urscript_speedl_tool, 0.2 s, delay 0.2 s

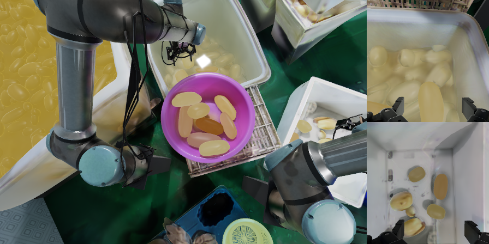R 657 962 135, 0 100 0, -88 0 47, 88. L -111 915 517, 2 91 -42, -96 -10 -28, 87. Camera 1414, -11 97 20, 99 12 0

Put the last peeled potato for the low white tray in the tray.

speedl(in_tool([0.000, 0.000, 0.000, 0.00, 0.00, 0.00]), a=5) # right
rq_move(0) # right
speedl(in_tool([-0.011, -0.032, -0.134, 0.13, -0.55, 0.02]), a=5) # left
rq_move(0) # left
